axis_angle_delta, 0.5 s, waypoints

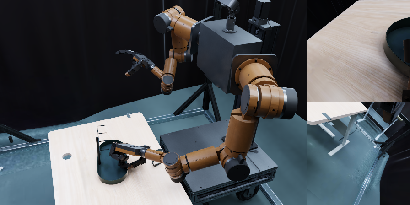R 333 -554 186, 76 1 -65, 0 100 2, 150, tips -94 -46 167, -184 -207 116, -160 -231 112, -37 -90 43, -19 -109 36. L 557 178 14, 27 28 -92, 91 -38 15, 0, tips -100 87 135, -84 95 132, -43 76 98, -37 91 43, -19 109 35. Camera 787 1239 1165, -28 -77 -56, -94 34 0

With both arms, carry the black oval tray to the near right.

right index: 0.0 0.0 0.0; middle: 0.0 0.0 0.0; ring: 0.0 0.0 0.0; little: 0.0 0.0 -0.1
left position: -0.9 -0.4 0.0; rotation: -0.01 -0.02 -1.00 1.0; thumb: 0.0 0.0 0.0; index: 0.0 0.0 0.0; ring: 0.0 0.0 0.0; little: 0.0 0.0 -0.1
